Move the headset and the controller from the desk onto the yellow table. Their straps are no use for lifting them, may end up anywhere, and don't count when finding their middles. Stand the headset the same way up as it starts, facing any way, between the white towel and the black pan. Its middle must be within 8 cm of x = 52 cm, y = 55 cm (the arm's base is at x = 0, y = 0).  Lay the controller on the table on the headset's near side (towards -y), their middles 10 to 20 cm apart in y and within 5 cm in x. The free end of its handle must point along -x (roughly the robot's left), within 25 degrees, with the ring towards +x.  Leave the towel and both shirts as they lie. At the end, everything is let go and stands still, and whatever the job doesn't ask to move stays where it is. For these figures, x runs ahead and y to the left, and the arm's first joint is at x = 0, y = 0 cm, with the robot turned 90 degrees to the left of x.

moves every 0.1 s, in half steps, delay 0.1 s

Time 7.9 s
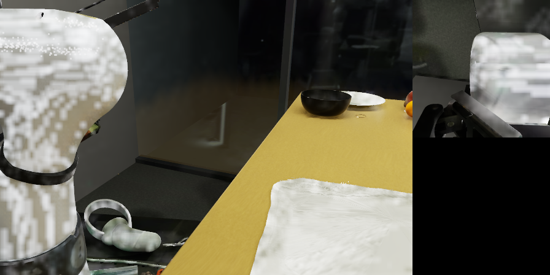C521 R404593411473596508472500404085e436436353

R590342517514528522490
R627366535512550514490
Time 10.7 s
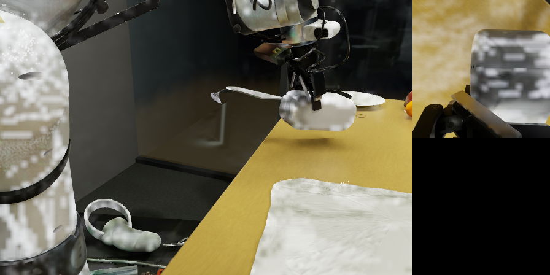C521 R570564464523597506481498598085e491455370

R546562533496512503490
R528540524496506501490
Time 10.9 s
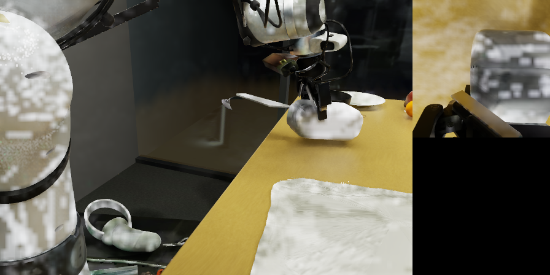C521 R574571467522597505486498599085e496462374

R519522519
R510510515
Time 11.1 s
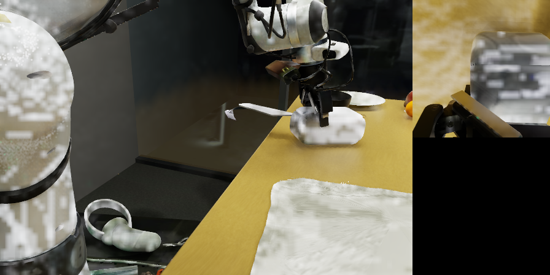C521 R576574468522597504488498599085e497465376

R506506511
R505504509
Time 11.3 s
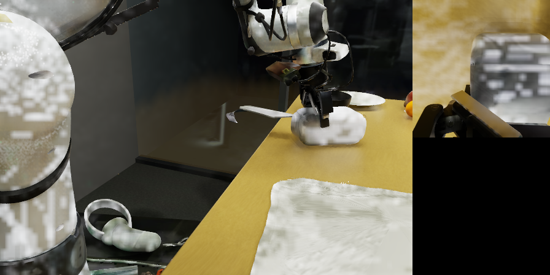C521 R577575468522597504488499599085e498466377

R505502507
R503502506
